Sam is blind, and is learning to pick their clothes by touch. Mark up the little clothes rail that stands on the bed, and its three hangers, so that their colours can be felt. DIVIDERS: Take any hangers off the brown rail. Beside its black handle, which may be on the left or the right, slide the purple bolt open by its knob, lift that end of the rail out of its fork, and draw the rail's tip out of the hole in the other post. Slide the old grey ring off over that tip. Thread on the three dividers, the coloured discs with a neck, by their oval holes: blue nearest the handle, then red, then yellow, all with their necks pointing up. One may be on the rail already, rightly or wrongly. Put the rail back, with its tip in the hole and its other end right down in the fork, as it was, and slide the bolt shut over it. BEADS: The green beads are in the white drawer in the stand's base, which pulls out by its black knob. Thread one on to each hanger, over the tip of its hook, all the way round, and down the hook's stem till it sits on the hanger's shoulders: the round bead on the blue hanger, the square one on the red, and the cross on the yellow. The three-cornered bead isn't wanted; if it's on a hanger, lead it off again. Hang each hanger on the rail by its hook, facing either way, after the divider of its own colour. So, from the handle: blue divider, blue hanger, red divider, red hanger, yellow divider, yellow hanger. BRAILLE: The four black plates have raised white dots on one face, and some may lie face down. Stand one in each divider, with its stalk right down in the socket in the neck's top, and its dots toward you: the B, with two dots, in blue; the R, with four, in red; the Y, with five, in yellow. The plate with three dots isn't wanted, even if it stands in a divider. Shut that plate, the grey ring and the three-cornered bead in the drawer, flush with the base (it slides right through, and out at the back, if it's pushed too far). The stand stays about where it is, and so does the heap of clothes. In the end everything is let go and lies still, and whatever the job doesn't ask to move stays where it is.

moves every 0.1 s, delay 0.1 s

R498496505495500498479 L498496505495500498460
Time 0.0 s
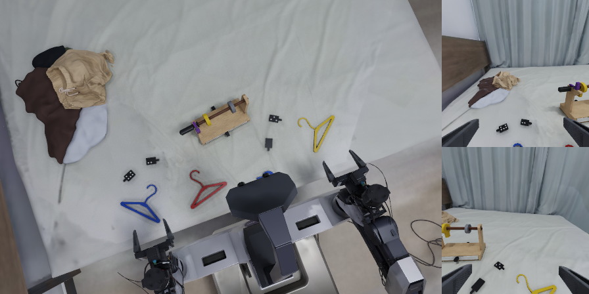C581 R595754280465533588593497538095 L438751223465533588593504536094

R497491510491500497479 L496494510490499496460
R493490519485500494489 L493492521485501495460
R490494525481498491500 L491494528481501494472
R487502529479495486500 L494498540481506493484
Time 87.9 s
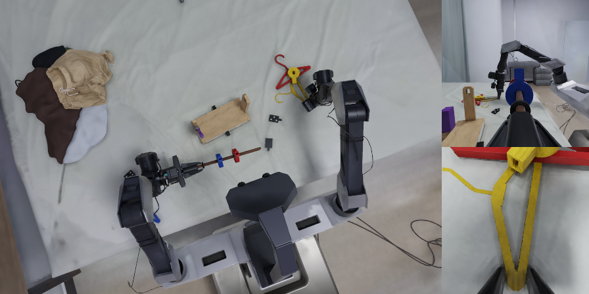C581 R593826350490599513578500562021 L479772273595513528529499404020

R477502522500481501490
R477502519500482501490
R476502518500482501490
R477502515500483501490
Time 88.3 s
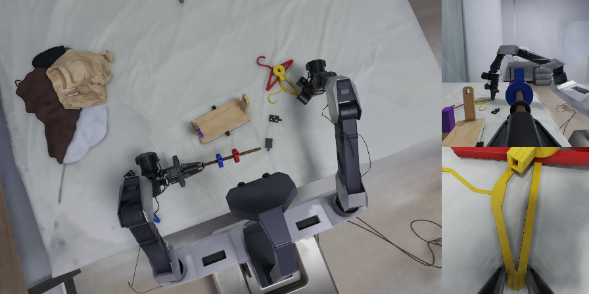C581 R585826358486599510558500581021 L479772273595513528529499404020

R477502513500485501490
R478502510500487500490
R479502509500488500490
R482502507500490501490
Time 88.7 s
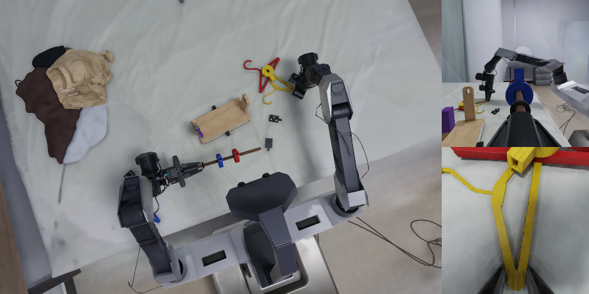C581 R578826364484599506540501592021 L479772273595513528529499404020

R485503505501491501490
R490503502500495501490
R493501500
R496501500
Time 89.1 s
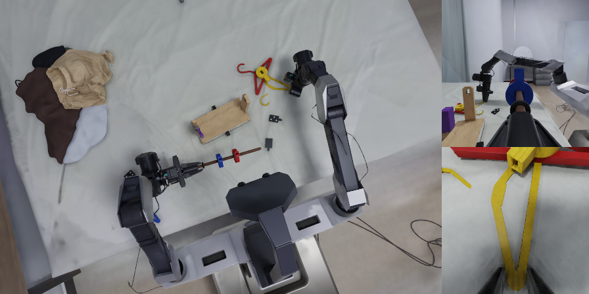C581 R574826365483598505531501595021 L479772273595513528529499404020

R496500500
R496499500
R496499500
R497500500
R497500500
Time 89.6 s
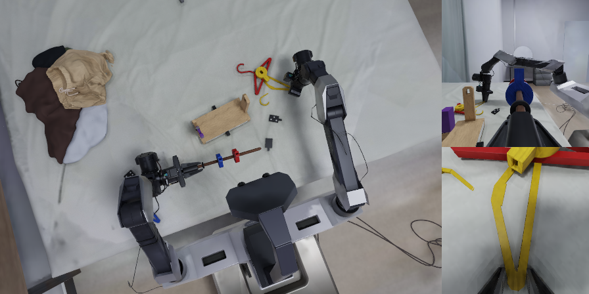C581 R574826365483598505531501595020 L479772273595513528529499404020

hold
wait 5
R500500500501500500514
R500500500501500500514
R501500500500500499511
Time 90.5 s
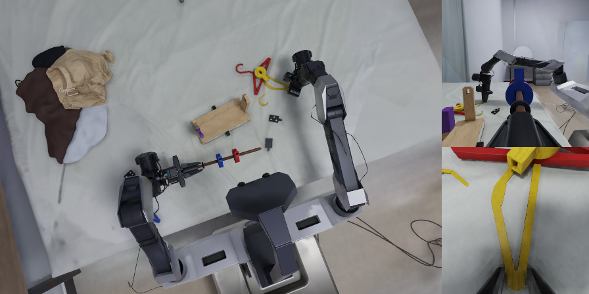C581 R573826366482598506531500595027 L479772273595513528529499404020

hold
hold
R501502499
hold
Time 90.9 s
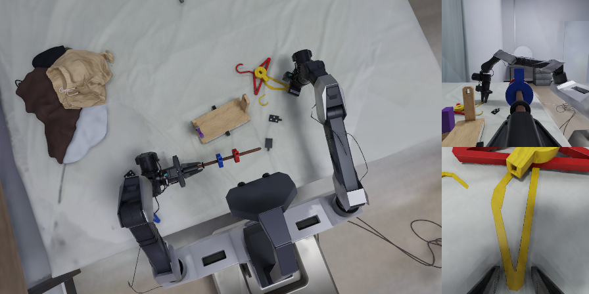C581 R573825366482598506531500595033 L479772273595513528529499404020

R503492499
R505483499
R505472494500500502500
R504464492501498504500
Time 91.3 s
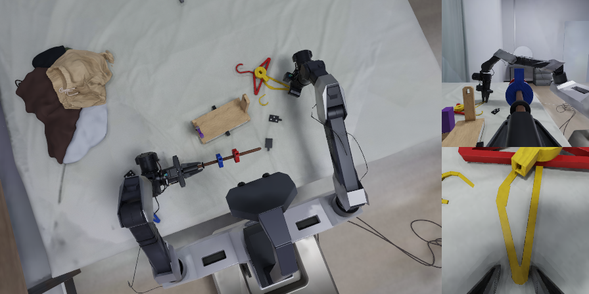C581 R573823364482598504530502595033 L479772273595513528529499404020

R493465476498492511500
R480468463497488517500
R473472453496486521500
R470472451497486524500
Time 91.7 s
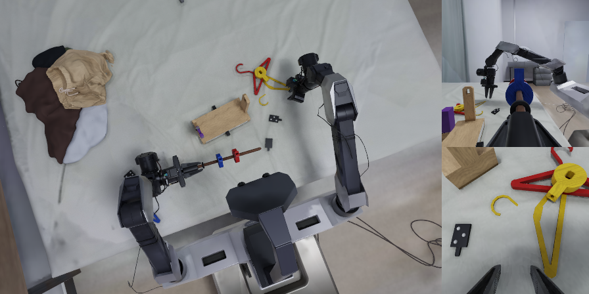C581 R568813352464593496517511598033 L479772273595513528529499404020

R468471451498487526500
R469470451499488527500
R471468452500490527500
R473466452501492528500
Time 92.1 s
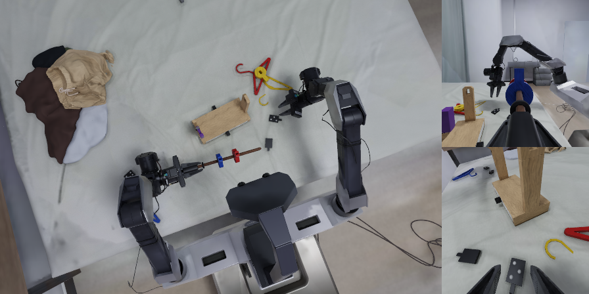C581 R556803331434573483493517598033 L479772273595513528529499404020

R475463452502493529500
R478462451502493528500
R483460451502494527500
R485459451502495527500
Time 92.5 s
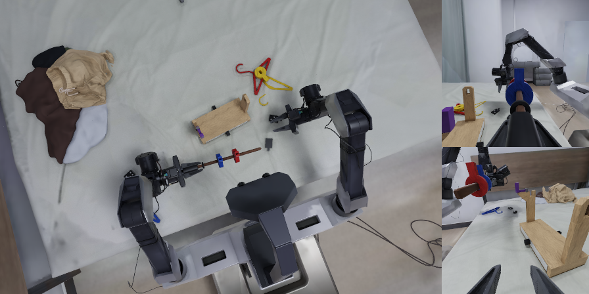C581 R546789311412540476478509597033 L479772273595513528529499404020

R489462458501495523500
R492466463502495518500
R492475476502497511500
R492481483502498507500
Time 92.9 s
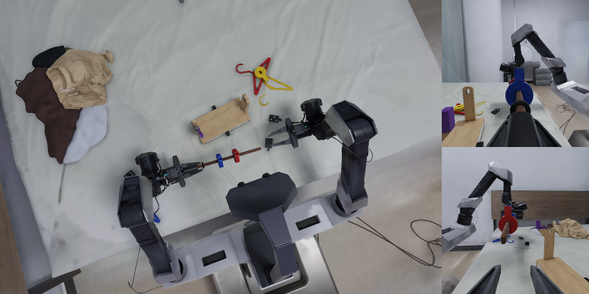C581 R541775296405513471471502596033 L479772273595513528529499404020

R492491491501499503500
R493499494
R496501498
R499502499
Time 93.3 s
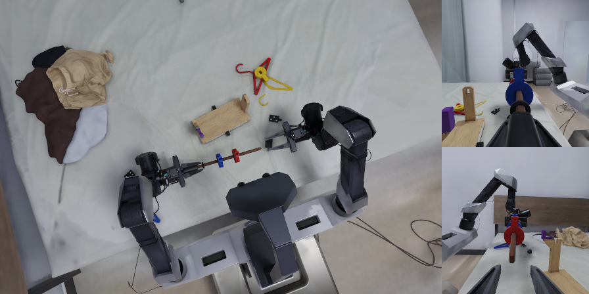C581 R539772293405510470470499595033 L479772273595513528529499404020

hold
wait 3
R495500498500501500500
R491499495500502499500
R485500490
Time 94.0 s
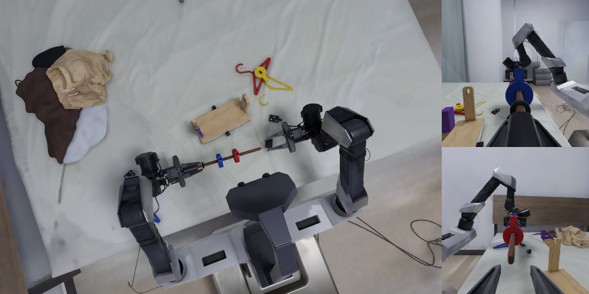C581 R537772292405510471471500596033 L479772273595513528529499404020

R481500489500500500500
R484501491
R489502493
R492502497
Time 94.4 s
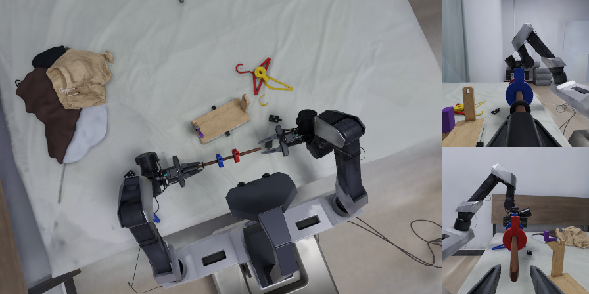C581 R531772289405511472472499596033 L479772273595513528529499404020

R493501498
R496500499
hold
R499499501501500500466
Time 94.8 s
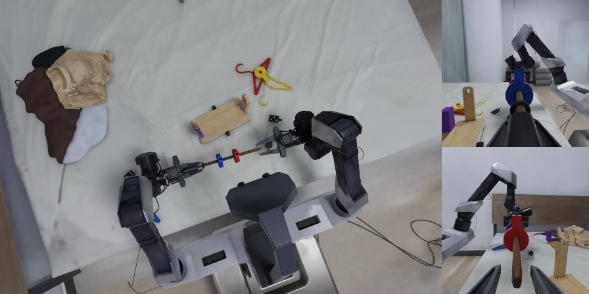C581 R530772288405511472471500596033 L479772273595513528529499404020

R499499501501500500466
R500499500501500500480
R500499500501500500491
R500499500501500500491
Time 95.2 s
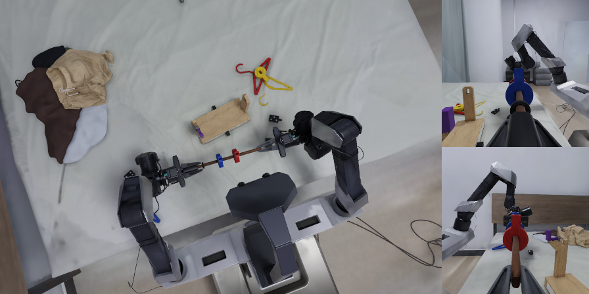C581 R529773288405511472472501596010 L479772273595513528529499404020

R500500500500500500491
hold
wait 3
L500500500500500500517
L500500500500500500517
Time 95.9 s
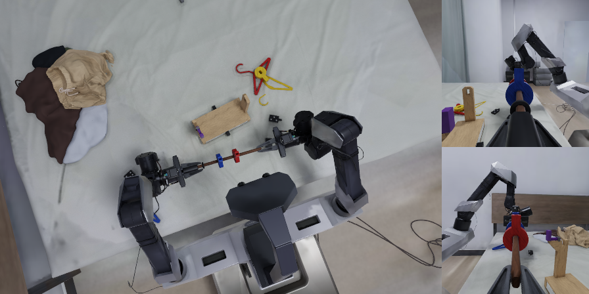C581 R529772288405511472472500596010 L479772273595513528529499404021

L500500500500500500513
hold
hold
hold
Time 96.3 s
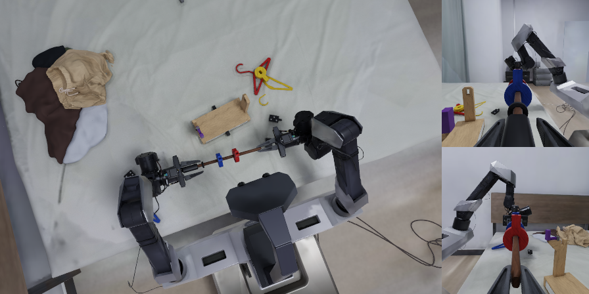C581 R529773288405512472472500596010 L479772273595513528529499404035

hold
L495499499
L489498498
L484498497
L481498497
L482498497
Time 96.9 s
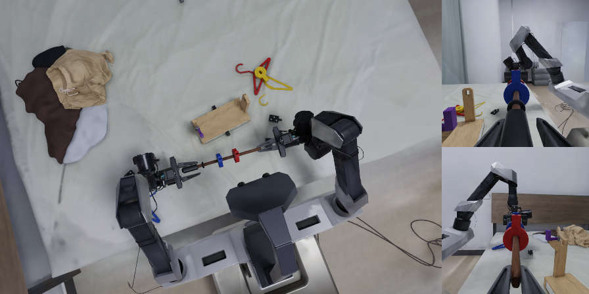C581 R529773288405511472472500596010 L476771271595513527527501404035

L482500498497498499500
L482501497497498500500
L482502497496498500500
L480501496497498500500
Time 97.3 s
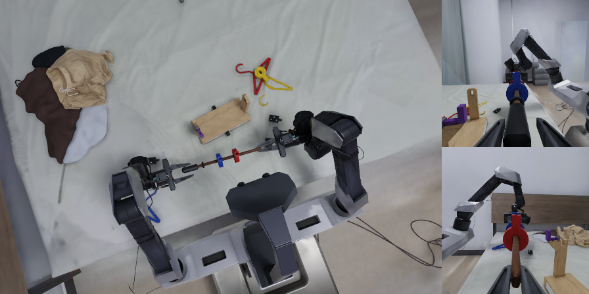C581 R529772288405511472472500596010 L470769270595513528528502404035

L479502495497499499500
L478503495495499499500
L479504496494498499500
L487503498497498499500
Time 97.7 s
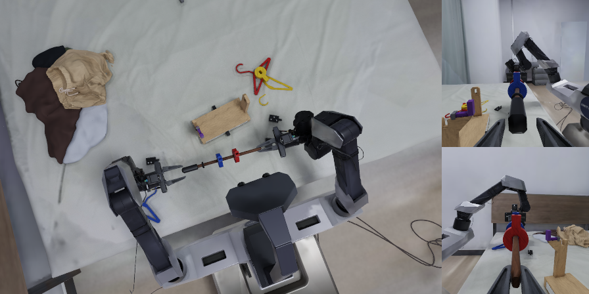C581 R529772288405511472472500596010 L462768268595513528528501404035

L494502499
L498502499
hold
hold
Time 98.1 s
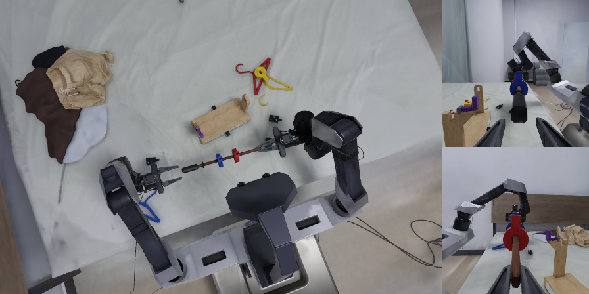C581 R529772288405511472472500596010 L460769268595513529529499404035

hold
R507493502501501499491 L503512499496506505500
R515487504502502497491 L505523499493512510500
R530490507504505493491 L502531511494511518500
R542496510505508490491 L498537520491508523500
R549503512502511489491 L493531532496502525500
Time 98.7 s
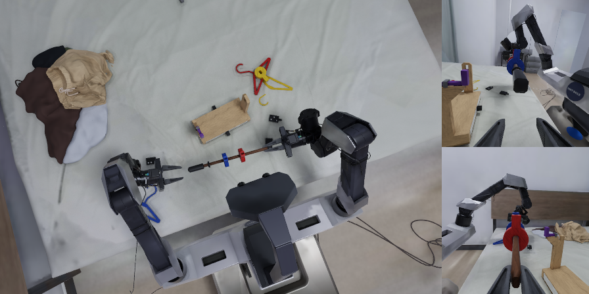C581 R537772289405519475474499597010 L460781269593533514519487403035

R552506513501512489491 L491525539497496523500
R553508516500513489491 L489515544500491520500
R553507518499515490491 L488509547502488518500
R553506521498516491491 L488501549504485515500
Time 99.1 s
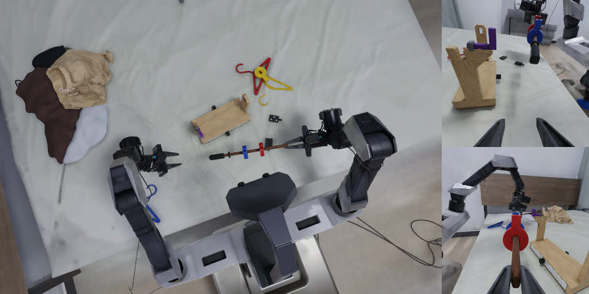C581 R557775293407534489488500599010 L455792284577562517531487406035

R553506521497517492491 L489495549505484513500
R553504524496518494491 L490488548506483510500
R553504524496519495491 L491483548507482507500
R553505524496518496491 L491478546509482505500
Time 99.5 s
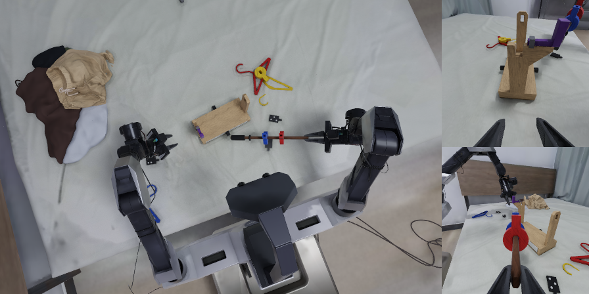C581 R577777301410543508508500600010 L450791303558573537556498417035

R553506523496517497491 L492475545510482503500
R553507522496517498491 L493471542510482501500
R553508520497517498491 L494468540511482499500
R554510517498517499491 L495464538512482497500
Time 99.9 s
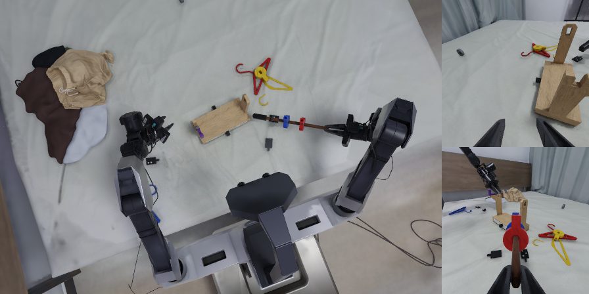C581 R597778311416547526529500596010 L446782321541569559577508437035

R554511515499516499491 L495461536512482496500
R553515513498515500491 L496458533513484494500
R553517512498514500491 L497456530514484492500
R550524512499514501491 L497454527514484491500
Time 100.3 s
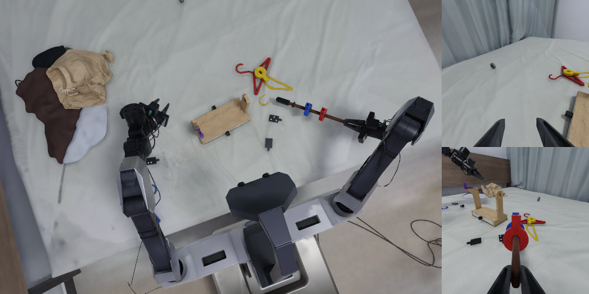C581 R617783317423549541547499588010 L443768335528556578592509461035

R547529512500514501491 L498453524515486490500
R530532508499509501491 L499458519514489491500
R514532504499505501491 L499465513511491492500
R503519501 L501480506506496496500
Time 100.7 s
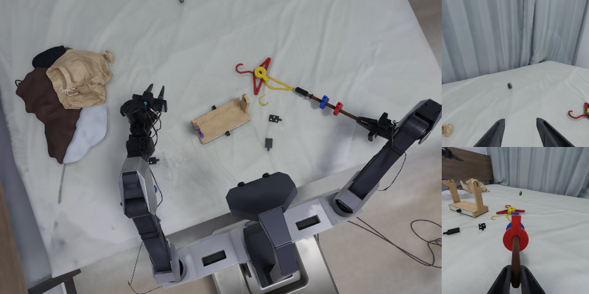C581 R633793322431549553560498580010 L441752344517537591598501482035

R497507498 L502491502
R498500499 L501497501
L501498501
L501498500
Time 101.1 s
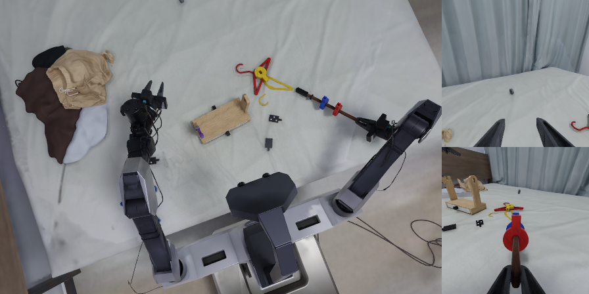C581 R633797322431549553560498580010 L441749345515534593599500484035

R498500499
hold
hold
hold
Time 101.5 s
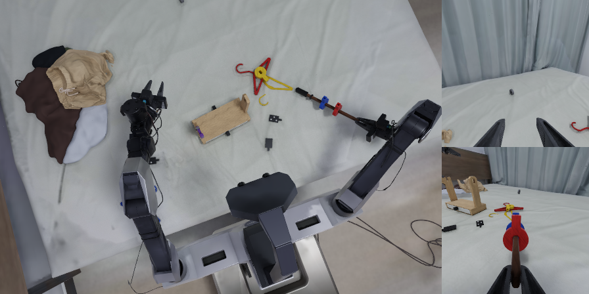C581 R633797322431549553561499580010 L441748345515534593599500484035

hold
R499502499
R499505499
R497508499
R494510500
R490507502
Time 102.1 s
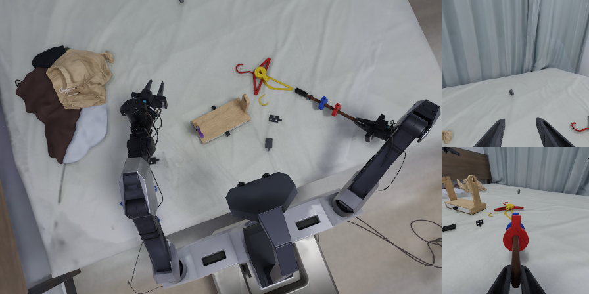C581 R632799322431549553561500579010 L441748345515533593599500484035

R488503503
R484500503
R481499503
R478499503502500498491
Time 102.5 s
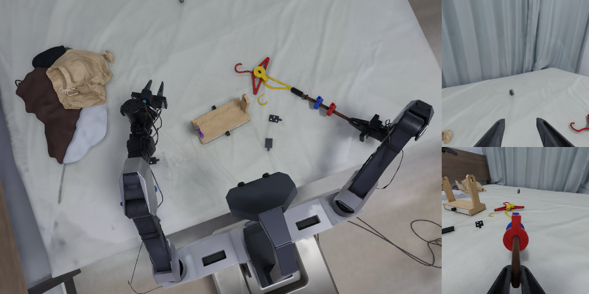C581 R627801323431548554562502579010 L441748345515533593599500484035

R477499503
R477499503
R478499503501500499491
R478500503
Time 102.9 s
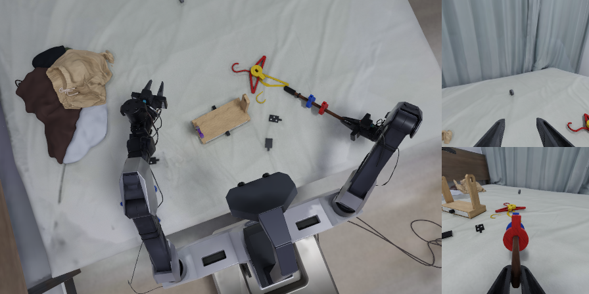C581 R619801324432548555563501578010 L441748345515533593599500484035

R478500503
R478501503501500499490
R478501503
R481501502
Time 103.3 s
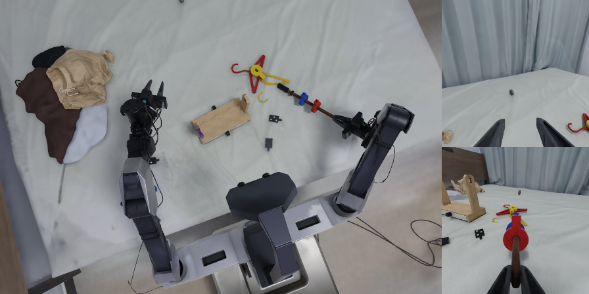C581 R611800326433548556564500577010 L441748345515533593599500484035

R485501503
R493501502
R498501501
hold
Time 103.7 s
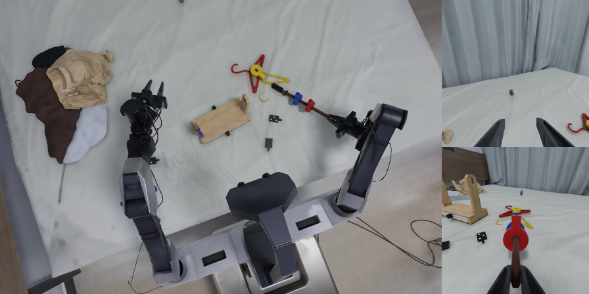C581 R606800327432548555563500577010 L441748345515533593599500484035

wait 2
R499500501
R496500500
R493500500
R492500500
